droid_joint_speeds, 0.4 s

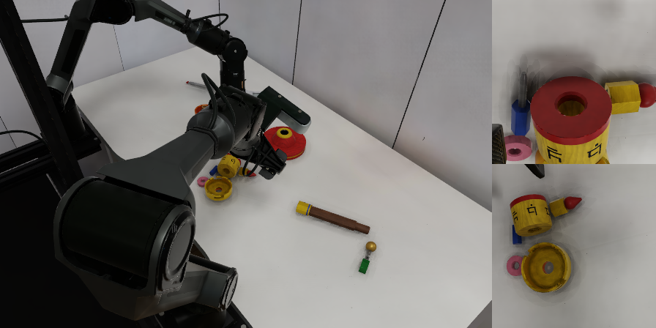R joints 30 59 -37 11 38 11, 209 -153 212, 41 42 -81, 28 -90 -32, 100. L joints -35 126 -88 -25 61 -53, 300 11 70, -22 -30 -93, 54 -83 14, 75. Camera -134 -582 702, 45 57 -69, 78 -62 0

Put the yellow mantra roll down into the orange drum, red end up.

[0.00, 0.00, 0.00, 0.00, 0.00, 0.00, 0.00, 0.00, 0.01, -0.01, 0.00, 0.02, 0.00, 0.26]
